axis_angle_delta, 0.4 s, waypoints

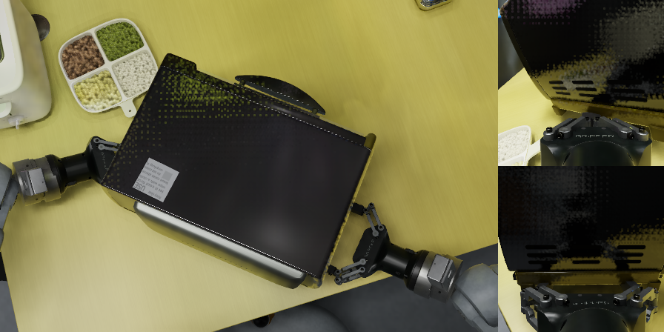R 287 -78 34, 37 87 -32, 92 -39 -1, 102. L 416 215 34, 39 -87 -32, -91 -29 -31, 0. Camera 148 35 1146, 21 1 -98, 6 -100 0

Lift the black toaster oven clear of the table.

right position: -1.5 2.5 1.0; rotation: 0.42 -0.38 -0.83 2.7
left position: 0.9 1.0 0.5; rotation: -0.29 -0.31 -0.91 2.5
